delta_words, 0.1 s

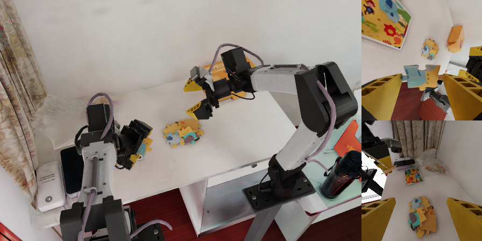R 26 681 656, -92 39 -6, -7 -1 100, 93. L -116 718 512, 41 73 55, 47 -69 55, 75. Camera 852, 0 77 64, 100 0 0

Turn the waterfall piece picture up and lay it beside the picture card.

R left 9 down 16 away 19 tipnear 13 cw 12 tipright 16 open 1 L left 46 down 33 near 16 tipnear 18 ccw 9 tipleft 11 close 7
